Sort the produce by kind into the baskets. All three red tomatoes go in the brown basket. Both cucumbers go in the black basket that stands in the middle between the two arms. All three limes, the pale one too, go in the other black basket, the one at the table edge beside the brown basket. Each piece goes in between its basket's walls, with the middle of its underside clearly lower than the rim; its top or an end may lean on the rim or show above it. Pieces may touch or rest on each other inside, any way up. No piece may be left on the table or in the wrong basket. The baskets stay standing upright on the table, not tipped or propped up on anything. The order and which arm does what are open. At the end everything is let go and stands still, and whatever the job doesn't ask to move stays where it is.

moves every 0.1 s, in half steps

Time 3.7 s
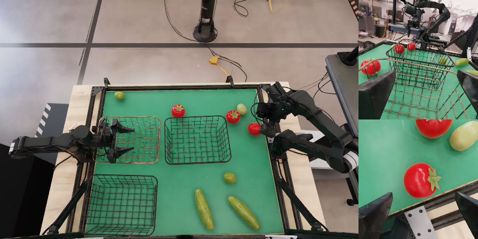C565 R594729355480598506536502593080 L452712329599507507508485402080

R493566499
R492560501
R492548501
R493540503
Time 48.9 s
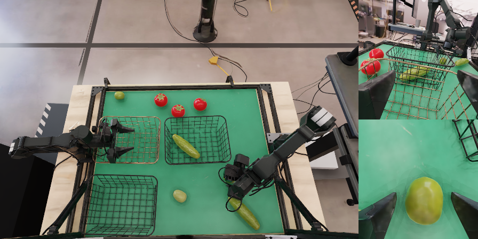C565 R555748296467594511528499596064 L452712329599507507508484402080

R500502500501500497460
R499500498500500500466
R500500500500500500479
R502500499500500500479
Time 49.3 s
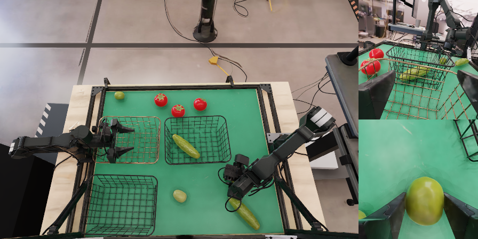C565 R555748296467594511528498596045 L452712329599507507508484402080

R500500500500500500479
R507478497
R516454496
R509434485498502501490
R499428481500504500490
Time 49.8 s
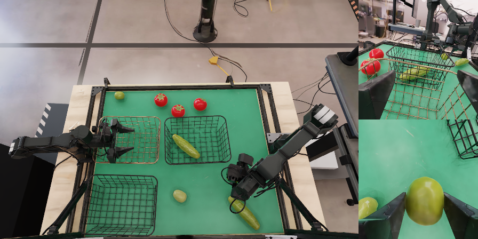C565 R557739294468594511528498596045 L452712329599507507508484402080

R494452485
R498482494
hold
hold
R474494489500506500490
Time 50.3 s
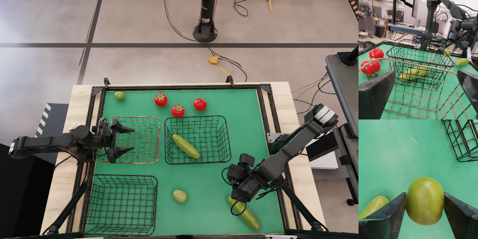C565 R555735292468594512530498595045 L452712329599507507508484402080

R450488478498510501490
R434484471498512501490
R436486470498512501490
R437488472499512498490
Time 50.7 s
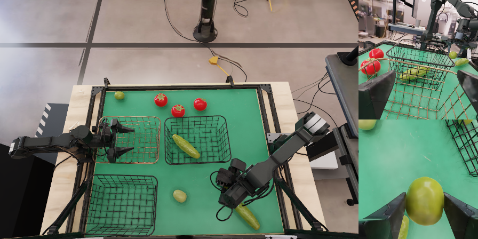C565 R543733287468594514537499593045 L452712329599507507508484402080

R437490472499512498490
R434498471498512501490
R436506470498512501490
R450526478500510500490
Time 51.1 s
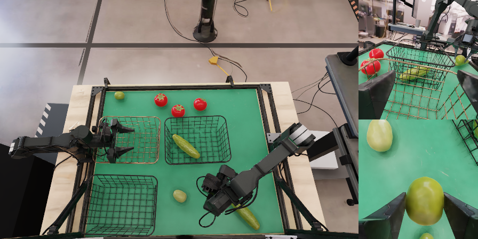C565 R532733282470594515544500590045 L452712329599507507508484402080

R465538484500508500490
R479534491
R489528494
R497526497
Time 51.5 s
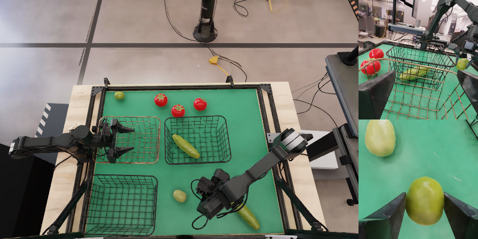C565 R527739280470594516547500588045 L452712329599507507508484402080

R499528498
R500522500
R500516500
R500514500
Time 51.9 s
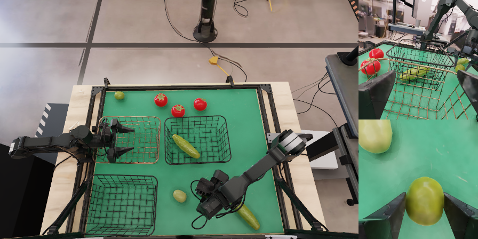C565 R527744280470594516547500588045 L452712329599507507508484402080

R500512500
R500512500
R500510500
R500508500
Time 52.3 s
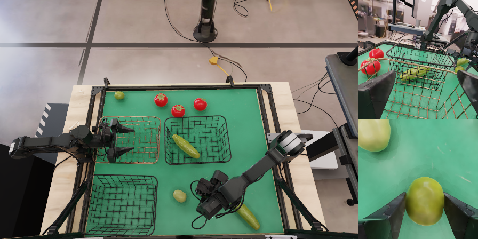C565 R527746280470594516547500588045 L452712329599507507508484402080

R500506500500500500516
R501506502500500500516
R501504502500500500513
hold
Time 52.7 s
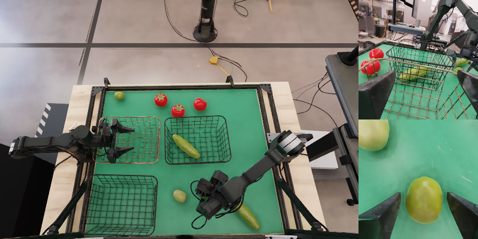C565 R527747280470594516547500588059 L452712329599507507508484402080

hold
hold
R500472500
R502446499
R510420494497504497500
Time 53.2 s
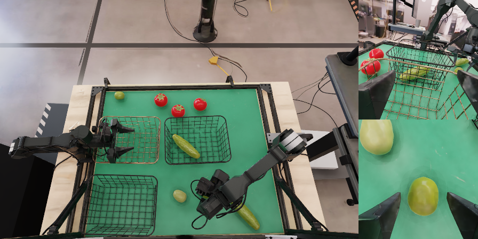C565 R527740280471594516547499588059 L452712329599507507508484402080

R523410493494506492500
R540432481491510489505
R553462476488512486505
R562490472486514482509
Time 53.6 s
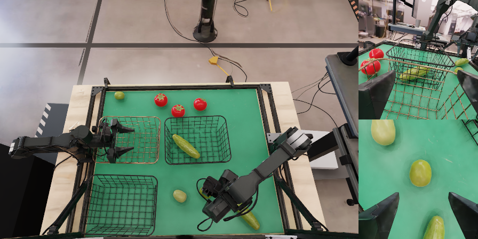C565 R535729276480597512554501584064 L452712329599507507508484402080

R564496471486514482507
R564504471486514482507
R564510471486514482500
R562512472486514482500
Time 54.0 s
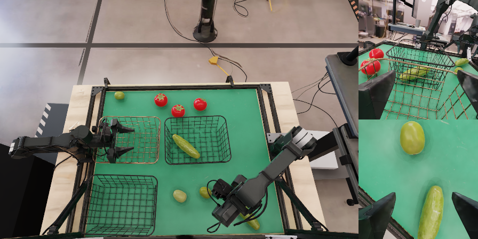C565 R548730270493600504562502578072 L452712329599507507508484402080

R563512474487516484500
R537508485492510490500
R532508484492508490500
R534508484492508490500
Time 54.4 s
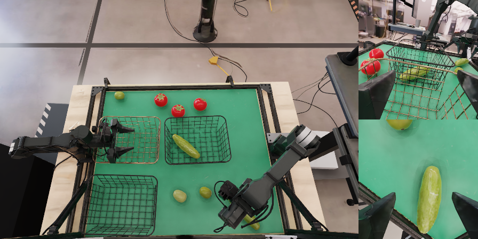C565 R556731267500600497568502573072 L452712329599507507508484402080

R538508482491508489500
R524504490495506493500
R517502493496504495500
R518504492496504495500
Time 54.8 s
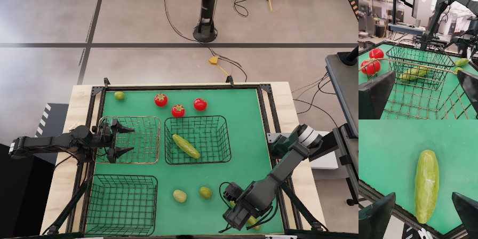C565 R561732264505600494571501570072 L452712329599507507508484402080

R518506492497504493500
R514504492496504495500
R512502493497502497500
R511502495498502496500
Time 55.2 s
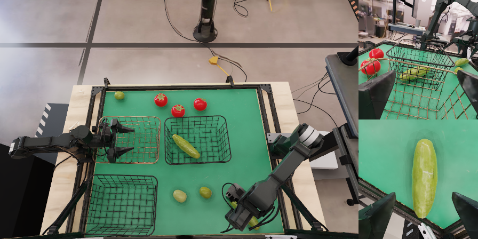C565 R564733263508599491573501569072 L452712329599507507508484402080

R511502495
R509502496497502497500
R509504496497504497500
R506502498
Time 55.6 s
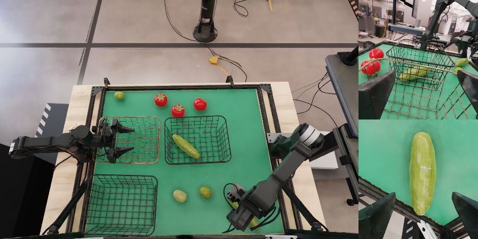C565 R566734262509599489574500567072 L452712329599507507508484402080

R504500498
hold
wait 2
R503522497
R507544491
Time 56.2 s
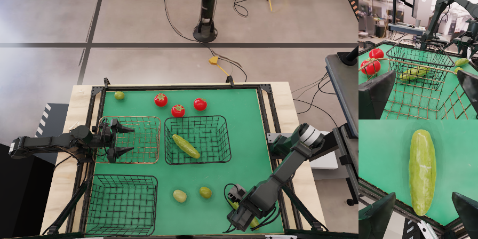C565 R567736261509599489574501567072 L452712329599507507508484402080

R506550493
R504542494502500499500
R502534495
R503528497
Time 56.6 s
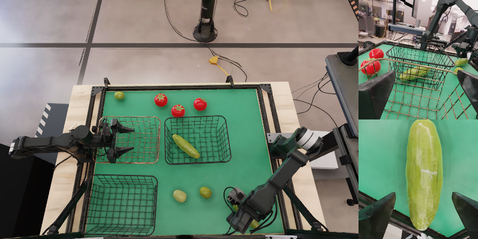C565 R568744260510599489574500567072 L452712329599507507508484402080

R502524499
R501520497
R501516497
R502512499
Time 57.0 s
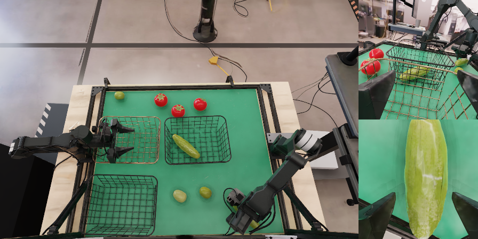C565 R568748260510599489574500567072 L452712329599507507508484402080

R501508502500500500460
R500504500500500500460
R500502500500500500463
R500500500500500500478
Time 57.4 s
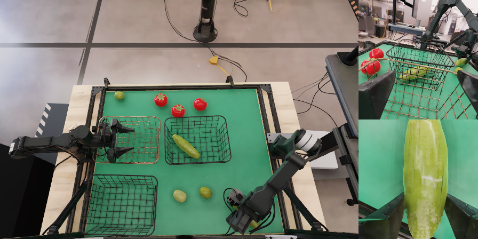C565 R568748260510599489574500567046 L452712329599507507508484402080

R500500500500500500479
R500502500500500500479
R499486503
R497468503
R492452508
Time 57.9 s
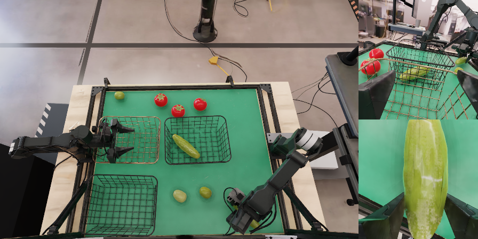C565 R568745260510599489574500567045 L452712329600507507508484402080

R491446510
R487446521
R484450528501498502490
R489470522
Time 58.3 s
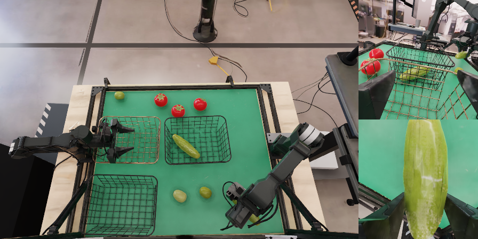C565 R565735264510599490574500568045 L452712329600507507508484402080

R496490506
hold
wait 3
R489484522
R481468543499500503490
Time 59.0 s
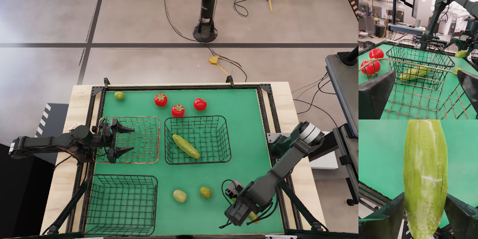C565 R563732267509599489574501568045 L452712329600507507508484402080

R475458554
R477458553500498504490
R477460553
R477460555502498504490
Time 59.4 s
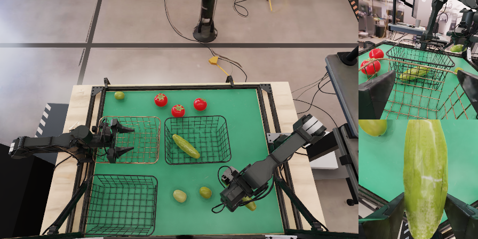C565 R559724278507599489573502568045 L452712329600507507508484402080

R475462556
R475464556499498503490
R475466556
R476468557499498503490
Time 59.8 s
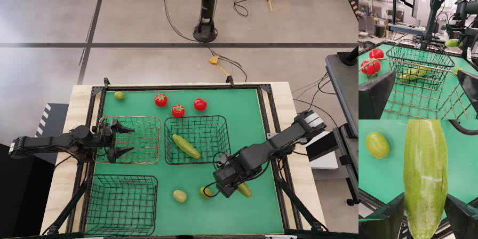C565 R554717289506599489572503569045 L452712329600507507508484402080

R474472558
R473476561
R472482563
R470486564
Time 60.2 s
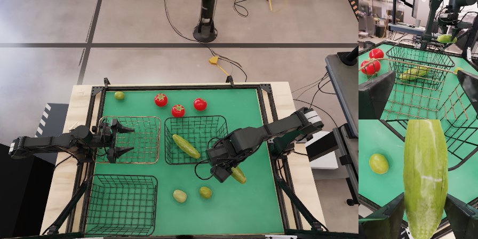C565 R548712301506599489572504569045 L452712329600507507508484402080

R470492564500498500490
R470496562
R470502562501498497490
R468508563
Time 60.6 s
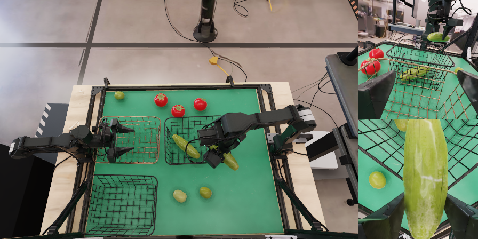C565 R542712314507599489571503570045 L452712329600507507508484402080

R469516561500498496490
R467520557
R466528553501500493490
R467536551504500490490
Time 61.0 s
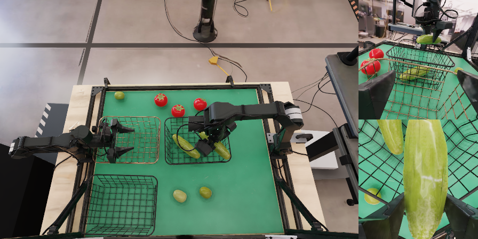C565 R535717326510599489571500570045 L452712329600507507508484402080

R469546541506498489490
R471552536506500489490
R477560527506500489490
R481564523506500489490
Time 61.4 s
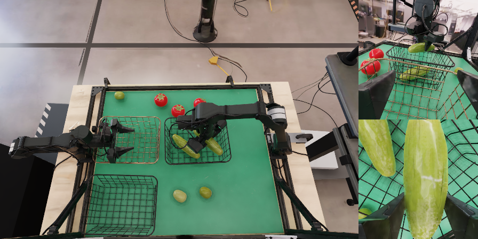C565 R530728332519598493571491570045 L452712329600507507508484402080

R489564515505498491490
R496556510502498495490
R499544507502500495490
R502536506
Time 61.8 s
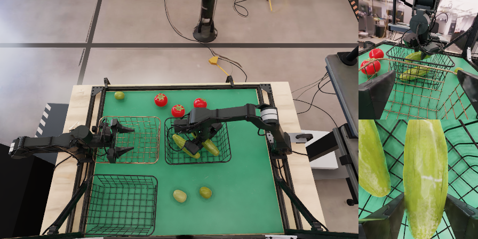C565 R529738334522597495570488571045 L452712329600507507508484402080

R503530503
R505526502
R501520502
R503516501
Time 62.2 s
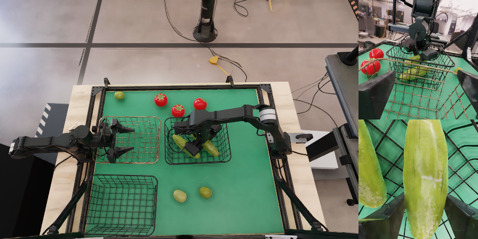C565 R529743334523597495570487570045 L452712329600507507508484402080

R503512503
R503512503
R501510502
R503512501
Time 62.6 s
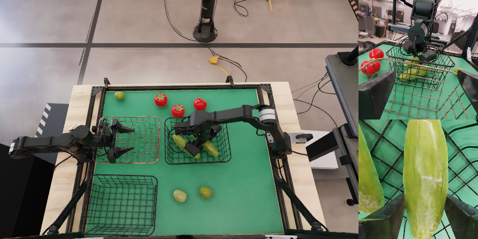C565 R530745335522597495570487570045 L452712329600507507508484402080

R501508502
R502506499500500500516
R500504500500500500516
R500504500500500500513
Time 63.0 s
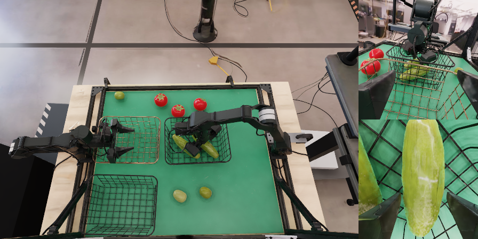C565 R530746335523597495570487570059 L452712329600507507508484402080

hold
hold
hold
hold
R499474498
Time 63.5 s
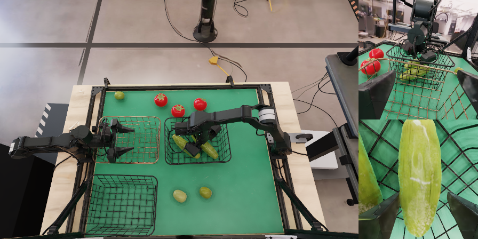C565 R530746335523597495570487570060 L452712329600507507508484402080

R498448494
R500430496502500504500
R504426498504498505500
R506434500
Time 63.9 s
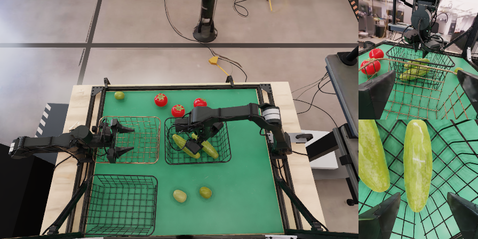C565 R530733334521598497570488571060 L452712329600507507508484402080

R518438506506500510507 L510496509505500507500
R531440511511500515507 L522494517512500512500
R538440513513500516500 L525488520514500514500
R543446515514498518508 L537490528509504516500
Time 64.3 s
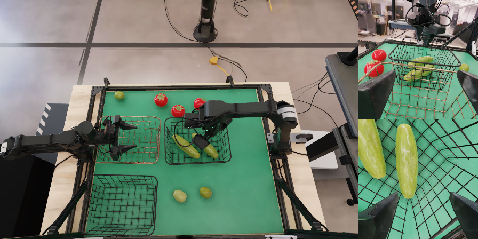C565 R536720336511599504571489570067 L455711332599515508509492401080

R549452519515498522508 L548492537504506520500
R533470512511500515505 L534492525501504513500
R533476512510500513507 L532496526501504513500
R543472515511500517506 L541498537500506515500
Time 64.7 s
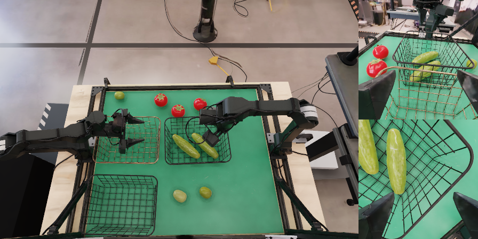C565 R544713339500599512571492569077 L463711339596527505507492401080

R553466519515500520500 L551492546498508516500
R555470518515500520500 L553496545500508515500
R556470520515498520500 L554498547498508516500
R555472518515498520500 L551500546498508516500
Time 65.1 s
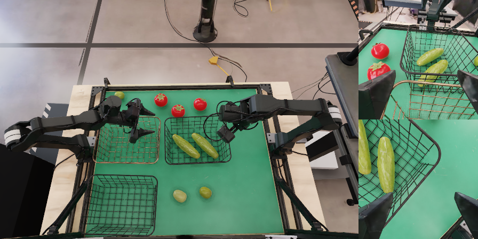C565 R555707342486597522572495569079 L474711348593538499502491400080

R555472518515500520500 L551500546498508516500
R555472518515500520500 L551500546498508516500
R553470519515500520500 L551502546495508515500
R553472519515500520500 L552502548495508515500
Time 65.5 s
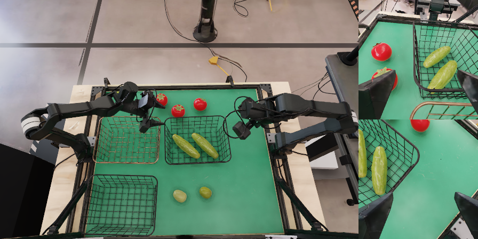C565 R566701346472591531572499569079 L484712357588548493498489401080

R533484512509500511500 L551506546495508515500
R512494504 L551506546497508514500
L551508546497508514500
L551508546498508516500
